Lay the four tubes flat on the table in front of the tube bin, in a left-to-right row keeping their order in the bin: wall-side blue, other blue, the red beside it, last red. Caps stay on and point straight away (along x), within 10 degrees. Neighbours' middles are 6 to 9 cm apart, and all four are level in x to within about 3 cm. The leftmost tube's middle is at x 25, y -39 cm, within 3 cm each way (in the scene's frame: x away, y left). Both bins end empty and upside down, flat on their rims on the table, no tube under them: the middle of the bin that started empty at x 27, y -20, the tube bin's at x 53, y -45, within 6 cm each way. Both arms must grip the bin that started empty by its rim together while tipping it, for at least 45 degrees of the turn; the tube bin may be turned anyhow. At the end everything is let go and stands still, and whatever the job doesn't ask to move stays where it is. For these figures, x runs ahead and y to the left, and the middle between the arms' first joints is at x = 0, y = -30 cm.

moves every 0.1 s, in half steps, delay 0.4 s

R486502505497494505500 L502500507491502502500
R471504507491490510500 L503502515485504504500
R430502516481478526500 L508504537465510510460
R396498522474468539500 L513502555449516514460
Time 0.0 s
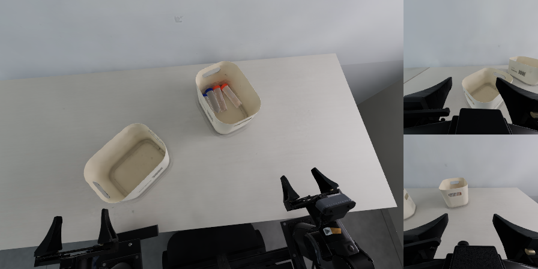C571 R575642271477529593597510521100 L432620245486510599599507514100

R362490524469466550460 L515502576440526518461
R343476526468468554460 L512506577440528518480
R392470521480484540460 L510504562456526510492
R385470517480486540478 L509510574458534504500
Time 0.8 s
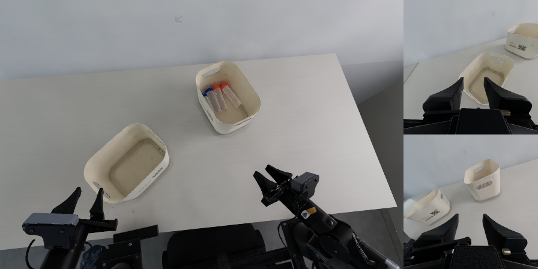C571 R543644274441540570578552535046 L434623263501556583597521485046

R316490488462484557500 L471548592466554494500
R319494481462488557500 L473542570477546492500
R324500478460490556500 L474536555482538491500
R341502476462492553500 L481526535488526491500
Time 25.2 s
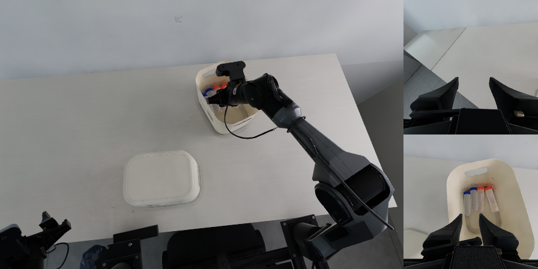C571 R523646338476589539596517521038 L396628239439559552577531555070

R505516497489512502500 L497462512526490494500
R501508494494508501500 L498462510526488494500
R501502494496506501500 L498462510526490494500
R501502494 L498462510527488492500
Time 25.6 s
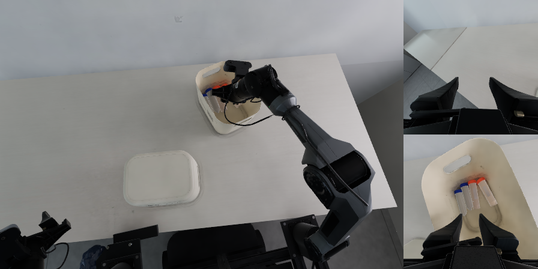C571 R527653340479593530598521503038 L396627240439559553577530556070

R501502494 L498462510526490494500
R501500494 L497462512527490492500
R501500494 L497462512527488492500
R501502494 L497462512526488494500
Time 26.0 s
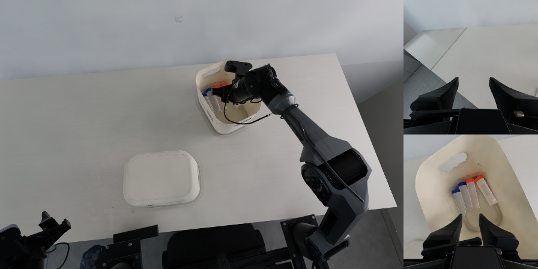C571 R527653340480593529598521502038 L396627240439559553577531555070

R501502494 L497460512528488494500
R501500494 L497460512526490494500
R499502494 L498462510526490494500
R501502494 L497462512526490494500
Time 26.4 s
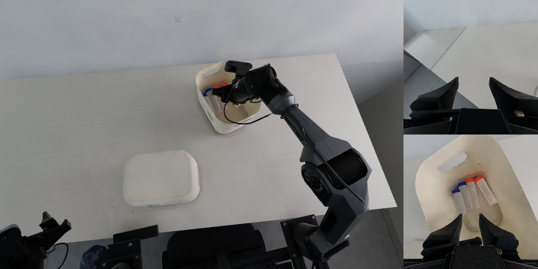C571 R527653340480593529598521502038 L396628239439559552577530556070

R501500494 L497462512527488492500
R499502494 L497462512527488492500
R501502494 L497462512529488493500
R501502494 L497462512529488493500
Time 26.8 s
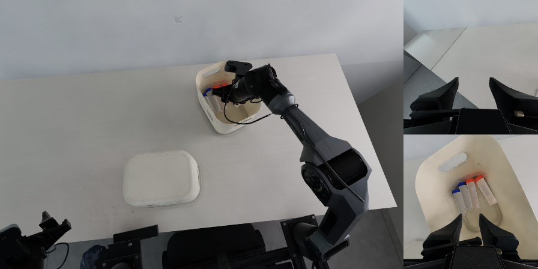C571 R527653340480593529598521502038 L396628239439559553578532555070

R501500494 L497462512529488493500
R501500494 L497462512529488493500
R501502494 L497462512527488492500
R499502494 L497462512527488492500
R499502494 L498466510524490494500
R499500494 L500470510522490493500
R501502494 L500470510522492495500
R499502494 L498470510522492495500
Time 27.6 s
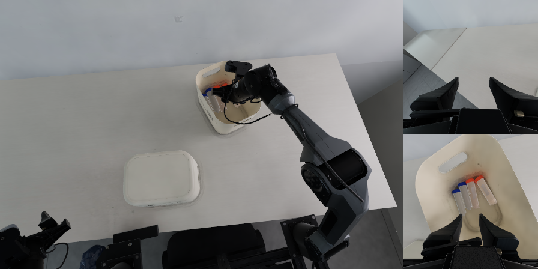C571 R527653340480593529598521502038 L396627240439558553577530556070

R499502494 L498470508519492496500
R499502494 L500470510519492496500
R500528498 L498470510520492495500
R502554500496506501500 L498472508520492495500
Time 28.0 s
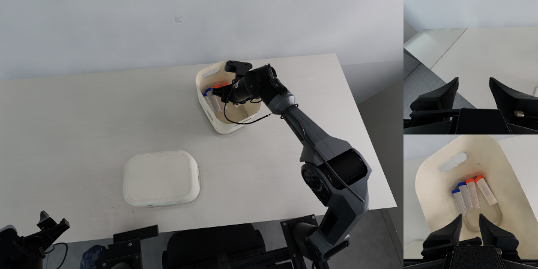C571 R527653340480593529598521502038 L396627240439558553577528558070

R502576499496502501500 L498472508519492496500
R503590495496500501500 L498472508519492496500
R502590490496492501500 L498472508520492495500
R500586490498486500500 L498474508517494496500
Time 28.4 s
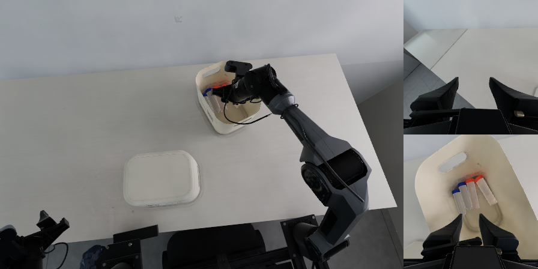C571 R527655340479593530598521501038 L396626240439558553577529557070

R498578489500486500500 L498474508517494496500
R500572492500488500500 L500472508520492495500
R501560496499492498500 L498472508520492495500
R502550499499496494500 L498472508520492495500
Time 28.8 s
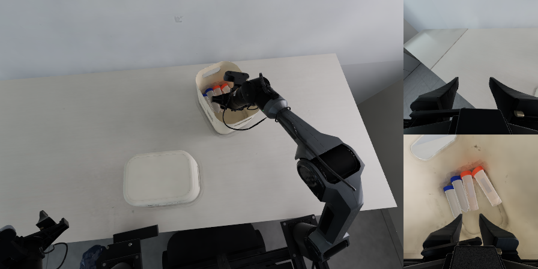C571 R528669339478594527598522503038 L396626240438558553577528557070

R507534506502496484500 L498472508519492496500
R509522513504496476500 L500472510519492496500
R509512521506494468500 L498472510520492495500
R507506522506494466500 L498472508519492496500
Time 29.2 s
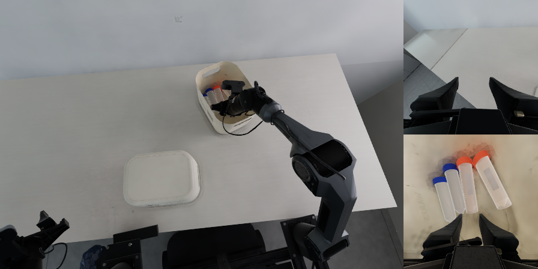C571 R527679339477594525597521508038 L396626240439558553577528557070

R508502525507492465500 L498474508519492496500
R508502527507492465500 L498474508520492495500
R506500528508490469500 L498474508520492495500
R501498531507490473500 L500474508517494496500
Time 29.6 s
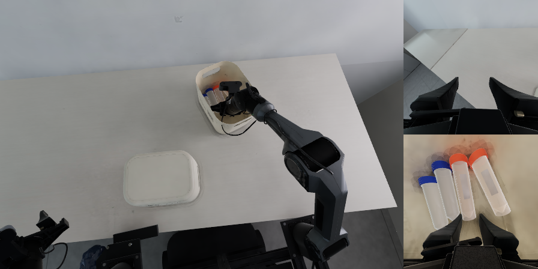C571 R529682342490596528599507512038 L396626240438558553577529557070

R494498532506488483500 L500474508519494496500
R490498531505488489500 L498472508519494496500
R491500518501490494500 L500474508520492495500
R496500507501494496500 L500474510518492494500
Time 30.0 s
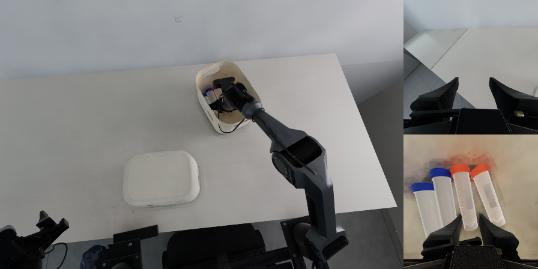C571 R529682349504595532598490518038 L396626240438558553577528558070

L498474510520492495500
L498474508517492496500
L498476508517492496500
R501502496 L498476508517492496500
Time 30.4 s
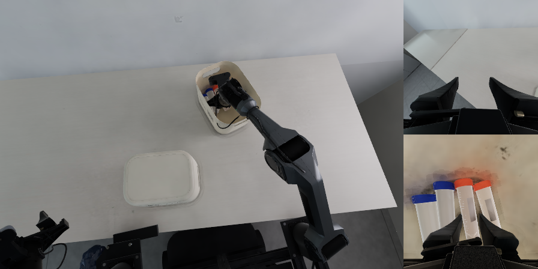C571 R528682352505594534597487522038 L396626240439558554577528558070

L499476506517492496500
L499476506517494496500
L499478506518494494500
L498476508515494496500
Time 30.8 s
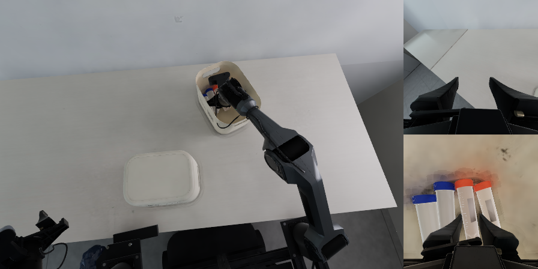C571 R528682352505594534597487522038 L396626240438557554576528558070

L500476508518492494500
L498474508520492495500
L498474508517492496500
L498476508517492496500
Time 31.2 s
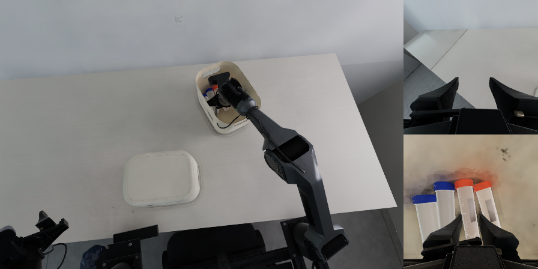C571 R528682352505594534597487522038 L396626240439558554577528557070

L498476508518492494500
L498476508517492496500
L498476508517492496500
L498476508518492494500
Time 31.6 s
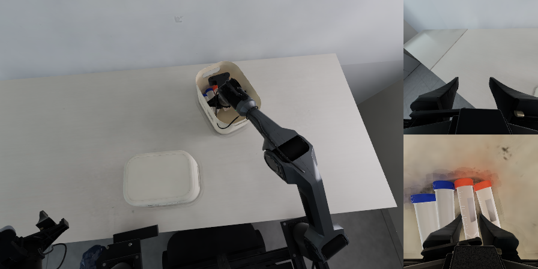C571 R528682352505594534596486522038 L396626240438558554577528558070

L499478506516492494500
L499478506515494496500
L500476508518494494500
L498476508518492494500
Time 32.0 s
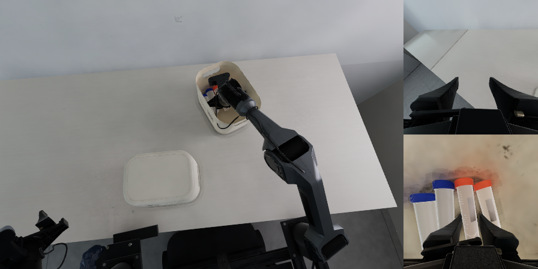C571 R528682352505594534596486522038 L396626240438557554576528558070

L498476508518492494500
L498476508518492494500
L498476508518492494500
L498476508517492496500
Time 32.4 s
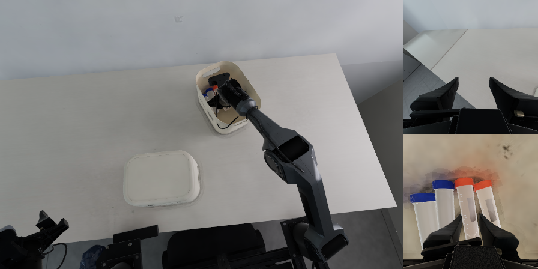C571 R528682352505594534596486522038 L396626240439558554577528557070

L498476508517492496500
R500498500500500500495 L498476508518492494500
R500498500500500500495 L498476508518492494500
R500498500500500500490 L498476508518492494500
R500498502500500500490 L498476508518492494500
R500498502500500500490 L498476508517492496500
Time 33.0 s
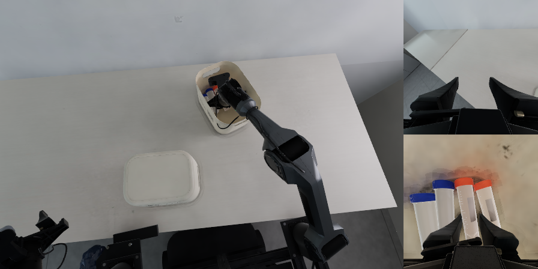C571 R528682352506594534596486523035 L396626240438557554577528558070

R500498502500500500490 L498476508517492496500
R499498504502500500490 L498476508518492494500
R499498504502500500495 L499478506518492494500
R499498504502500500495 L499478506516494494500
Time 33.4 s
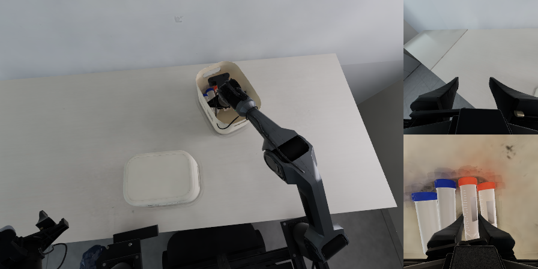C571 R528682351506594533596486523029 L396626240438557554577528558070

R499498504500500500495 L500478508518494494500
R499498504500500500505 L500476508517494496500
R499468504502500500500 L500474510519492496500
R499438506506500501500 L498474508519492496500
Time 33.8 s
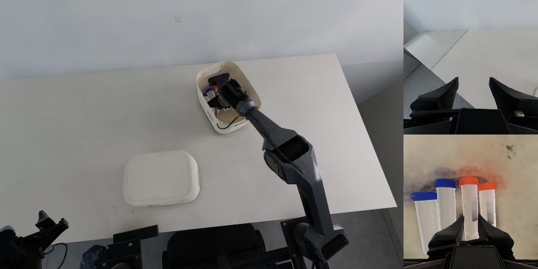C571 R528682351506594533596486523028 L396626240438557554577528558070

R499402506510498502500 L498476508517492496500
R496374509516498504500 L498476508517492496500
R496372509517496504500 L498476508518492494500
R496382509516496504500 L499478506518492494500
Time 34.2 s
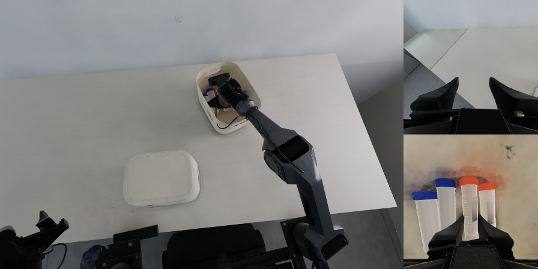C571 R529680351507594532596485522028 L396626240438557554577528558070

R498414508512496503500 L499478506516492494500
R499440506508498502500 L498478508515494496500
R499466504 L498476508518492494500
R499482504 L498476508518492494500
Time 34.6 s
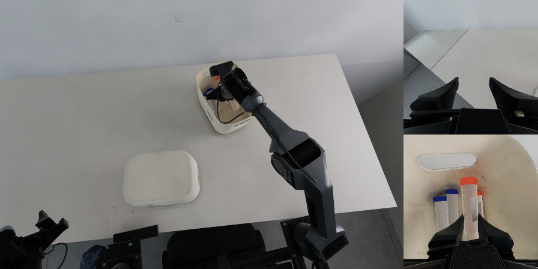C571 R528660352504591540597486522028 L396626240438557554577528558070

R497488503 L498476508518492494500
R497488505 L498476508518492494500
R497488505 L498476508518492494500
R497488505 L498476508518492494500
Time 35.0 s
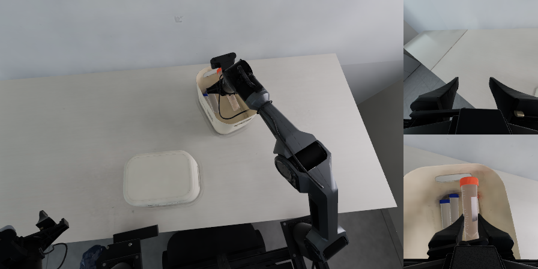C571 R528655352504591541597486522028 L396626240438557554577529557070

R497490505 L498476508518492494500
R497490505 L499480506515492496500
R497490505 L499484504511496497500
R497490505 L500490502509498498500
R497492505 L500492502
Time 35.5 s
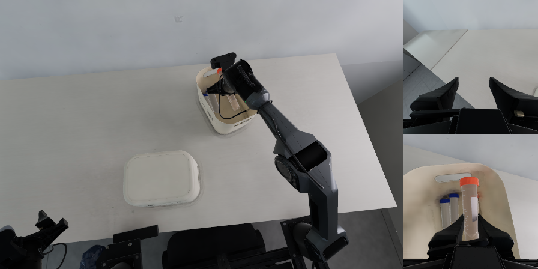C571 R528655352504591541597486522028 L396625240438557554576526559070

R499492504 L501492504
R499494504 L501494502
R497494503 L501496502
R497494503 L500496502
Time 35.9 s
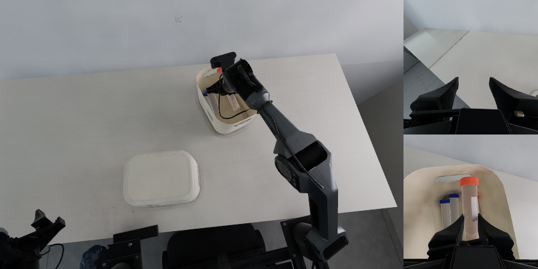C571 R528655353504591542597486522028 L396624241438556555575522562070

R497494503 L500496502
R499494504 L500496500
R499494504 L500496500
R499494504 L500496502
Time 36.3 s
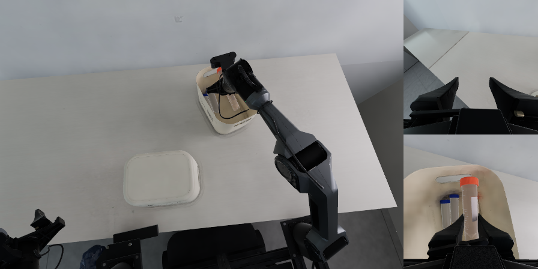C571 R528655353504591542597486522028 L396623241438556556575521562070

R497494503 L501496502
R497494503 L501496502
R499494504 L500496502
R499494504 L500496500
R499494504 L500496500
R497494503 L501496502
R507474487501500502500 L501496502
R515456471501500504500
R535436432500502510500
R548428403499502514500
R560438381496504517500
R566452372494506517500
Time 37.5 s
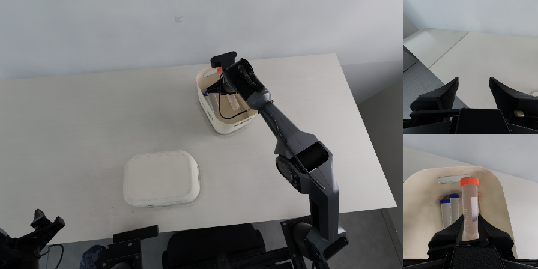C571 R529651351503591542597486522028 L396623241438555556575521562070

R568480366492508517500
R565500361492508517500
R563524361490506514500
R561538360490506514500
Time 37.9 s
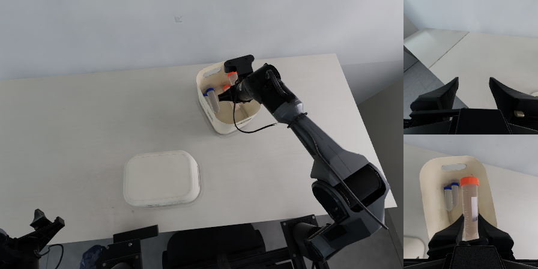C571 R540638329497592540597494521028 L396623241438555556575521563070

R557562368490508514500
R554578373491508512500
R546598388491508510500
R542612397491508510500
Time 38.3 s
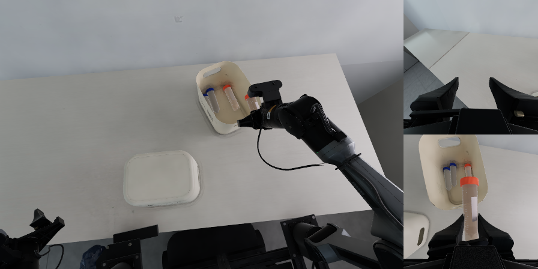C571 R550639308493593536598500519028 L396623241438555556575521562070

R534628420492508508500
R527638439494508507500
R517628465497508505500
R513616482499508504500
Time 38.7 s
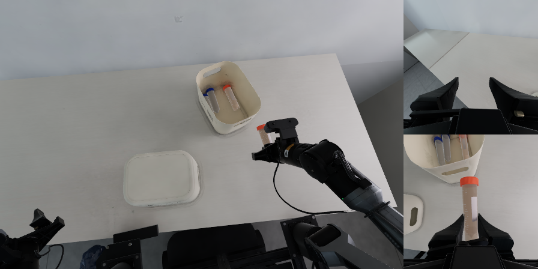C571 R559653287490594532599505516028 L396623241438555556575521562070

R506590493500506502500
R504570499500506502500
R502548499500506502500
R503534497
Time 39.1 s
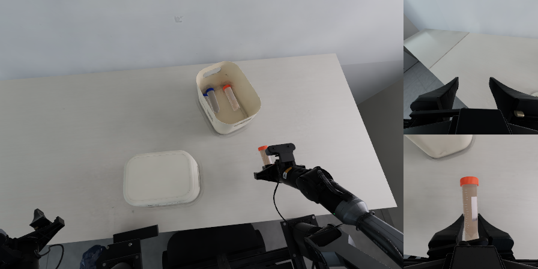C571 R563673278489595529599507514028 L396623241438555556575521562070

R505522495
R506516493
R506512491
R506512491
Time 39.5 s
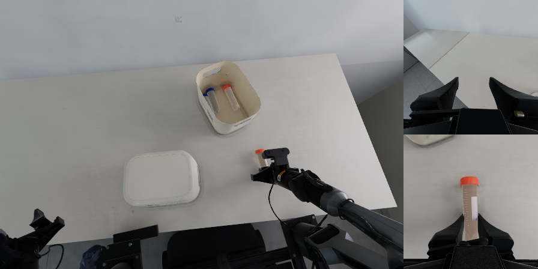C571 R563681279488594531599508513028 L396623241438555556575521562070

R506512491496504499519
R506512491496504499519
R506512491496504499512
R504512491
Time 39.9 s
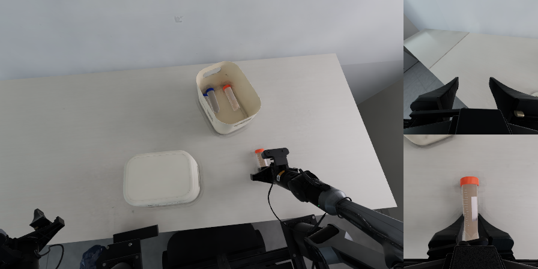C571 R563681279488594531599508513031 L396623241438555556575521562070

R504512491
R504512491
R504512491
R504512491
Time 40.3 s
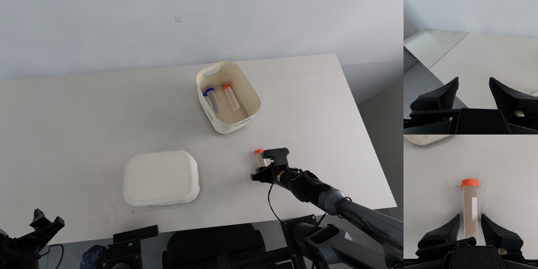C571 R563681279488594531599508512046 L396623241438555556575521562070

R506512491
R506512491
R504512491
R504512491
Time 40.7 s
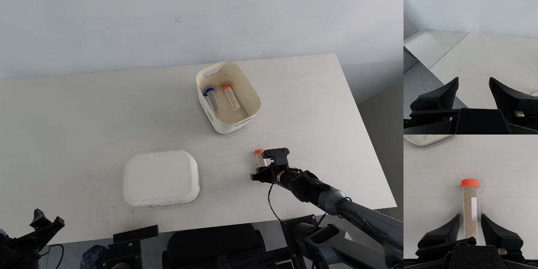C571 R563681279488594531599508512046 L396623241438555556575521562070

R505512489
R504512491
R504512491
R504512491
R504512491
R505512489
R504512491
R504510491
R504510493
R504510493
R504508493
R504508493
R504508493
R504508493
R504508493
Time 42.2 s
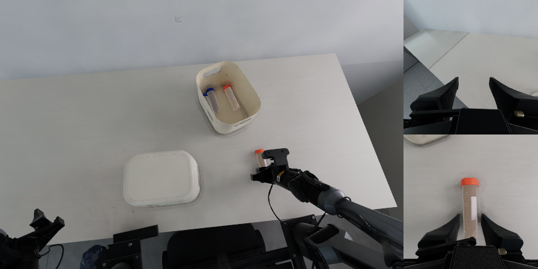C571 R563682279489594531599508512046 L396623241438555556575521562070

R504508493
R504508493
R501508494
R501504496
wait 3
R500496498
R500488498
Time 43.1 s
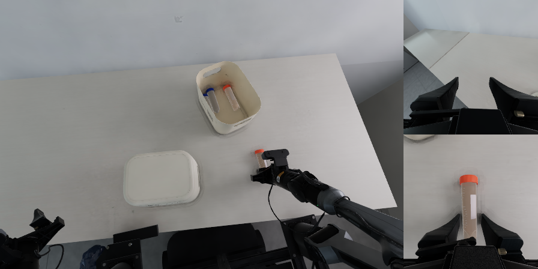C571 R563683278489595530599508511046 L396623241438555556575521562070

R500468498
R500448500
R485414527501498502500
R468386554505496505500
R455374575508496508490
R451376585508498510490
R445384592505498512494
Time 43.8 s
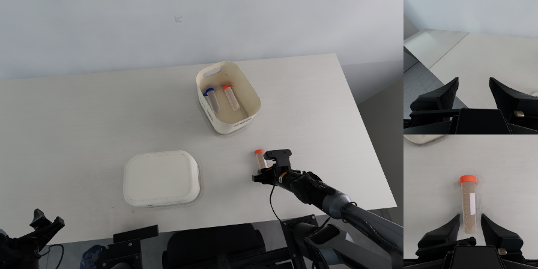C571 R563676278489595529599508511046 L396623241438555556575521562070

R440390594505496512500
R435404597501494513500
R432412601499494514500
R426430608496492516500
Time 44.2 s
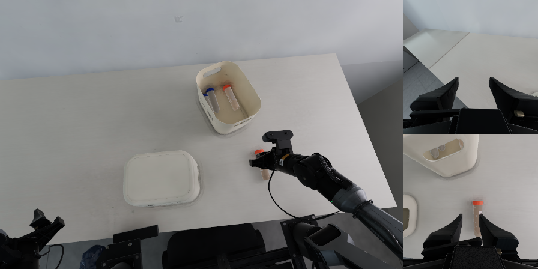C571 R553655294482592534598514512037 L396623241438555556575521562070

R422444611494492517500
R421474613489490518500
R422498611487490519500
R432522595486490517500
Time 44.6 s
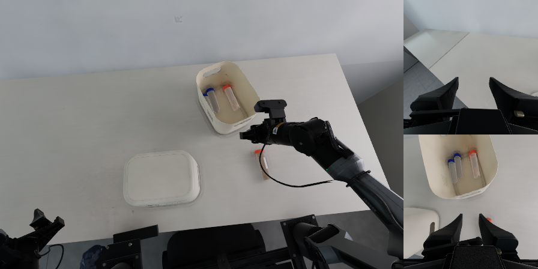C571 R543643309475591533597521514037 L396623241438555556575521562070

R441536580486492515500
R457538559487492513500
R468536546489494512500
R481524528492494508500
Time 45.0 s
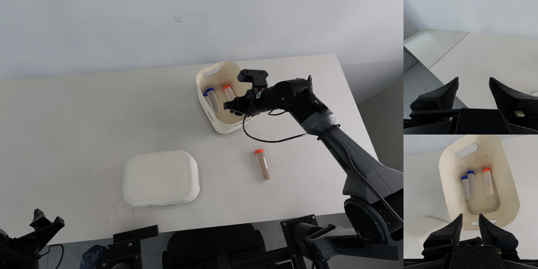C571 R528645330464590525593533516037 L396623241438555556575521562070

R489512518497496505500
R495498511
R498490508
R501484506
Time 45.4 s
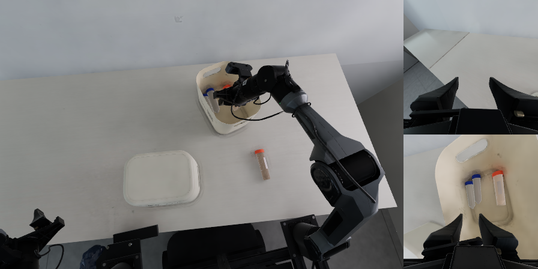C571 R523653336459590517591538515037 L396623241438555556575521562070

R501484504
R501484504
R501484504
R501484504
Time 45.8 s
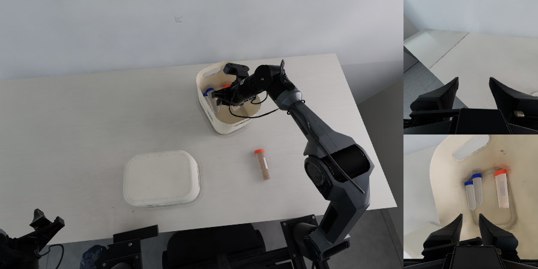C571 R523654337459590516591539515037 L396623241438555556575521562070

R501484504
R501486504
R500490502
R500492500
R500494500
R500496500
R500496500
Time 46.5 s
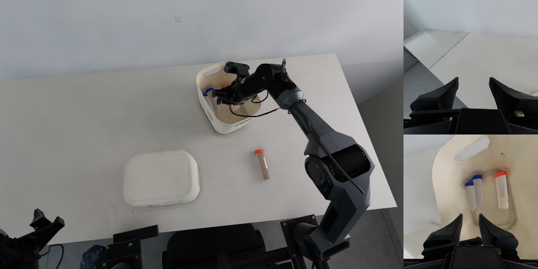C571 R523653337458589517590540516037 L396623241438555556575521562070

R500496500
R500496500
R500496500
R500496500
R500496500
R500496500
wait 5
R497518497501492502500
R496538493501482504500
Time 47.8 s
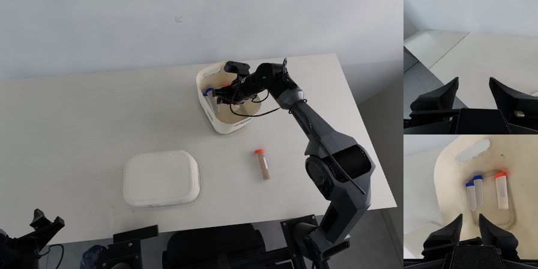C571 R523653337458589517590540516037 L396623241438555556575521562070

R496558493501482504500
R497572495501486504500
R500584498500492502500
R504590501
R505588503
R505586503
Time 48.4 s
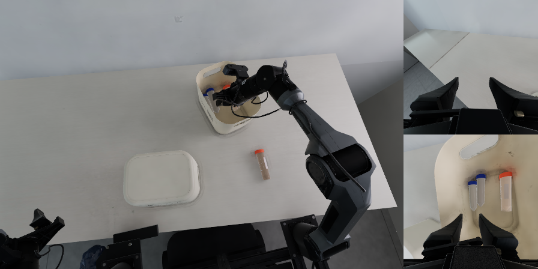C571 R522657336454587514587542525037 L396623241438555556575521562070

R503578503
R504570501
R502556507499500496500
R502546511500500492500
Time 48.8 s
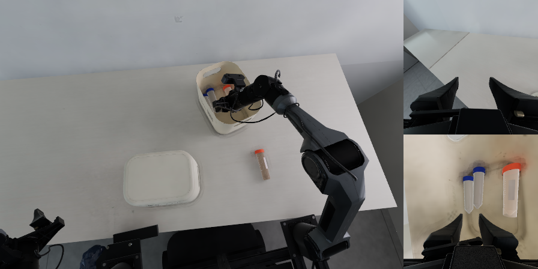C571 R522669336453587514586543527037 L396623241438555556575521562070

R499534520501498486500
R495522530504498483500
R492514533505496481500
R491516529502496482500
